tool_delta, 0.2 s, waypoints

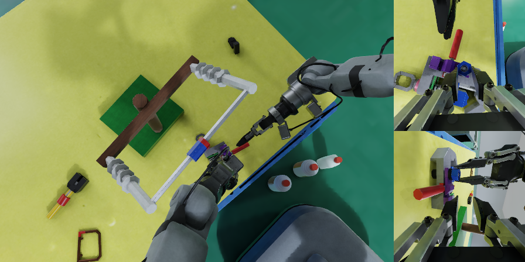R 129 877 132, -77 26 -58, -20 -97 -16, 25. L 105 902 73, 36 86 37, 73 -2 -68, 21. Camera 957, 0 98 19, 100 0 0

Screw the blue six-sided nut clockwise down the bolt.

R500500500500500500501 L498494500491499516479
